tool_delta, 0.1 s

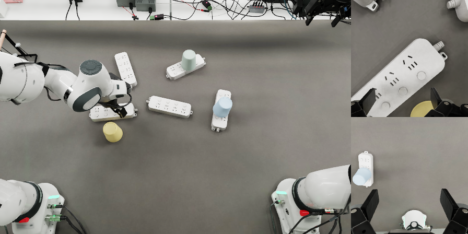R 516 607 612, -2 100 -6, 100 1 -5, 88. L -265 987 445, 0 100 -1, 83 0 -56, 88. Camera 1034, 2 92 39, 100 -2 0

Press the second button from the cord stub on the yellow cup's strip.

L498500495500500501501
